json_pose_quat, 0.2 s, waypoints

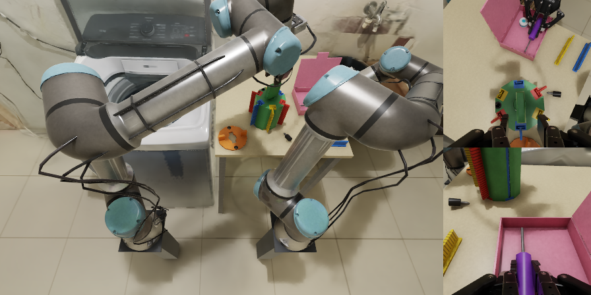R 468 -423 904, -5 71 -70, 100 6 0, 23. L 389 -172 1114, 10 -18 -98, -87 -49 0, 42. Camera -184 3 1611, 52 -1 -85, 0 -100 2
{"right": {"position": [0.468, -0.423, 0.904], "rotation": [0.282, -0.633, -0.671, -0.263], "gripper": 0.023}, "left": {"position": [0.389, -0.172, 1.114], "rotation": [0.052, 0.858, -0.503, 0.089], "gripper": 0.042}}

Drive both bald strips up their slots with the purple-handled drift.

{"right": {"rotation": [0.282, -0.633, -0.672, -0.263], "gripper": 0.000}, "left": {"position": [0.399, -0.188, 1.119], "rotation": [0.049, 0.865, -0.491, 0.092]}}
